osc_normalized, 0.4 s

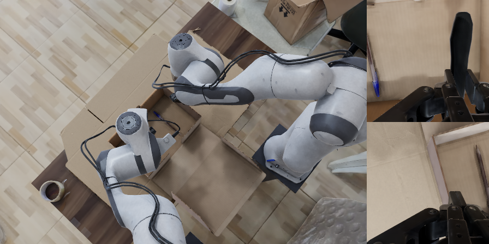R 418 -161 210, -19 13 -97, 28 96 7, 2. L 426 80 210, 0 2 -100, 9 100 2, 18. Camera 180 131 1375, 16 -18 -97, -75 -66 0

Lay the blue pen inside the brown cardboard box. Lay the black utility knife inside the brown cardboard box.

[-0.243, -0.257, -0.102, 0.146, 0.230, -0.252, 1.00, -0.002, -0.038, -0.369, 0.003, 0.002, 0.042, 1.00]
